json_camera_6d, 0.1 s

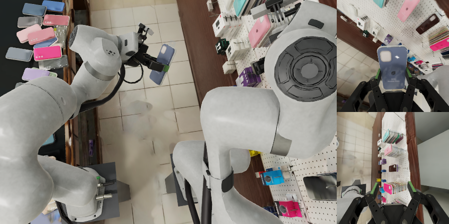R 278 -140 559, 37 -28 89, 84 -31 -44, 91. L -26 -182 913, 73 10 68, 55 51 -66, 75. Camera 1423, 8 -32 -94
{"right": {"position": [0.278, -0.140, 0.559], "rotation": [-0.397, -0.910, -0.119, 0.841, -0.309, -0.444], "gripper": 0.091}, "left": {"position": [-0.026, -0.182, 0.913], "rotation": [0.414, -0.854, -0.316, 0.546, 0.510, -0.664], "gripper": 0.075}}

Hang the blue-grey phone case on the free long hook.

{"right": {"position": [0.278, -0.140, 0.559], "rotation": [-0.397, -0.910, -0.118, 0.841, -0.310, -0.444], "gripper": 0.091}, "left": {"position": [0.065, -0.177, 0.869], "rotation": [0.437, -0.679, -0.590, 0.346, 0.732, -0.587], "gripper": 0.035}}
